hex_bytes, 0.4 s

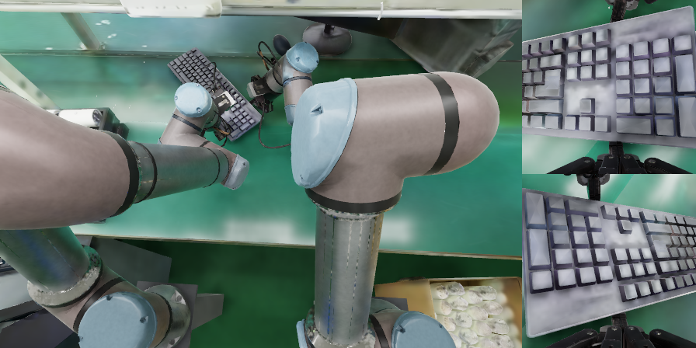R -48 738 601, -46 85 26, -38 -45 81, 0. L -176 744 502, -4 92 38, 58 34 -74, 0. Camera 768, -3 91 40, 100 3 0

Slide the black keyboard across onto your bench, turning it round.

82D7937CF83A85E74FFFF7D98E47AC83C7CC74AFFF
